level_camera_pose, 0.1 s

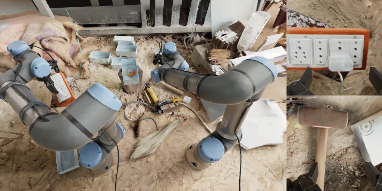R 145 895 737, 2 98 18, 45 -17 87, 76. L -552 731 503, 0 100 -1, 58 0 -81, 88. Camera 1004, -2 85 52, 100 3 0
R536724434502598518545483587076 L362683376500600499558500419088

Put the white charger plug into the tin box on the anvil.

R536724434503598518545483587076 L362684376500600499559500419064
